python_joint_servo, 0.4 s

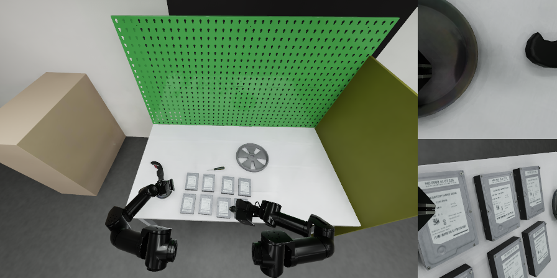R joints -38 -72 87 -125 -38 15 11, 281 -124 79, 22 70 -68, 96 -29 0, 0. L joints -19 63 -43 -92 111 34 50, 438 387 21, 31 10 -95, 31 -95 -1, 4. Camera -51 15 1299, 62 3 -79, 4 -100 0
right.servo_j([-0.656, -1.264, 1.513, -2.182, -0.667, 0.256, 0.196])
right.gripper.move(0.000)
left.servo_j([-0.328, 1.108, -0.743, -1.612, 1.944, 0.586, 0.872])
left.gripper.move(0.004)

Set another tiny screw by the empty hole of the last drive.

left.servo_j([-0.329, 1.118, -0.739, -1.623, 1.959, 0.588, 0.873])
left.gripper.move(0.000)
